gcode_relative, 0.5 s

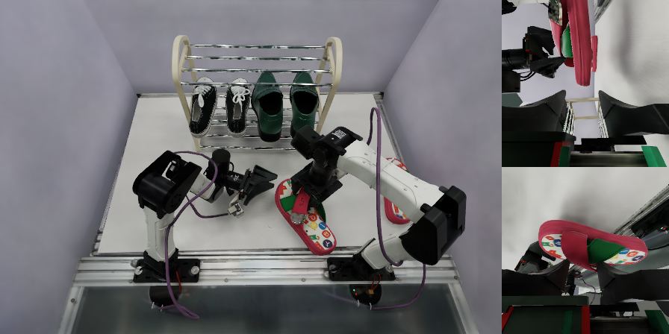R 184 -120 153, -1 -1 -100, -80 -60 1, 57. L 258 -29 108, -33 -94 -5, 5 4 -100, 70. Camera -115 41 855, 50 0 -86, -1 -100 0

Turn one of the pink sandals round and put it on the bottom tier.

T1 G91 G1 X0.4 Y-0.2 Z0.7 A-0.2 B-0.5 C0.0 S16.7
T2 G91 G1 X-3.9 Y-32.7 Z-3.4 A-1.5 B0.1 C0.0 S70.2
